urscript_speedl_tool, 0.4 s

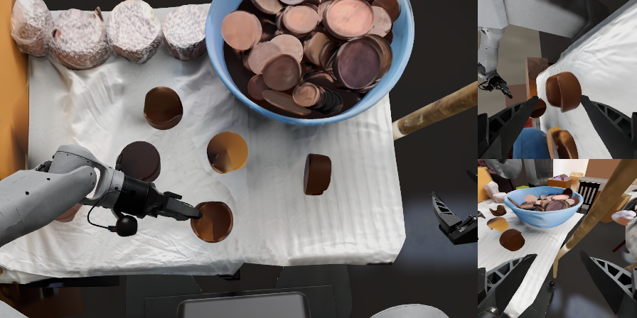R 397 887 181, -34 57 75, 90 -4 44, 82. L -99 1013 141, 86 46 -23, -45 89 8, 79. Camera 1067, 0 97 25, 100 0 0

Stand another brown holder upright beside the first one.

speedl(in_tool([0.000, 0.000, 0.000, 0.00, 0.00, 0.00]), a=5) # right
rq_move(0) # right
speedl(in_tool([-0.005, -0.146, -0.013, 0.01, 0.00, 0.00]), a=5) # left
rq_move(131) # left
